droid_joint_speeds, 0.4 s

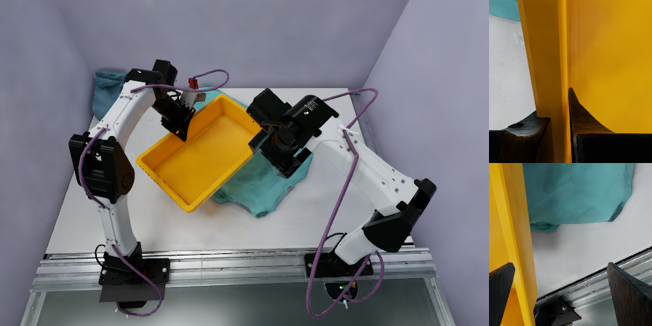R joints 44 90 101 -85 15 87, 234 -90 249, 37 -1 -93, -65 -71 -25, 80. L joints -14 118 113 -73 20 27, 392 168 151, 11 -37 -92, -69 -69 20, 5. Camera -121 -5 853, 50 -3 -86, -3 -100 1

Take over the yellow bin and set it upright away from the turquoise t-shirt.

[-0.05, -0.03, -0.03, 0.01, -0.02, -0.05, 0.00, 0.43, -0.01, -0.09, -0.44, -0.03, 1.33, 1.00]
